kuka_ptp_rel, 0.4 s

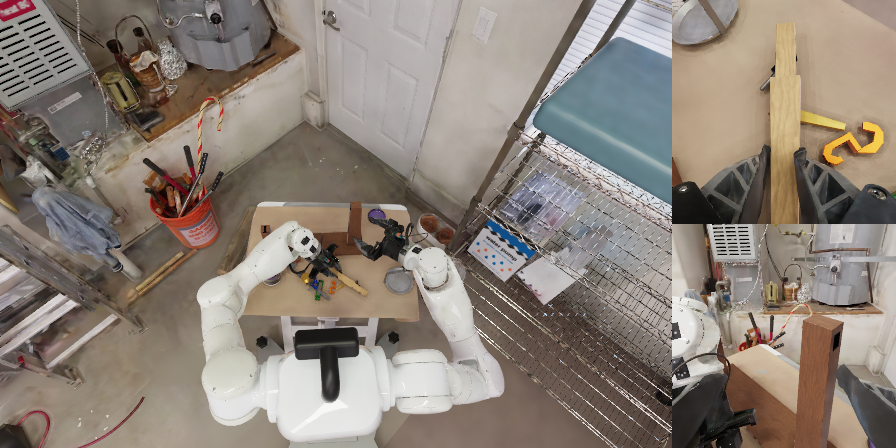R joints -87 -45 90 -122 42 40 26, 472 -121 268, 67 68 -30, 71 -70 -1, 85. L joints 31 -68 -13 -67 -5 -7 -68, 423 -38 21, -18 -54 -82, -78 59 -21, 21. Camera -99 3 1283, 50 -3 -86, -3 -100 2

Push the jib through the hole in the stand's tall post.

L: PTP_REL {A1 -0.77, A2 0.75, A3 -0.55, A4 -1.95, A5 -0.60, A6 1.40, A7 -1.05}
L: GRIP(0.0)
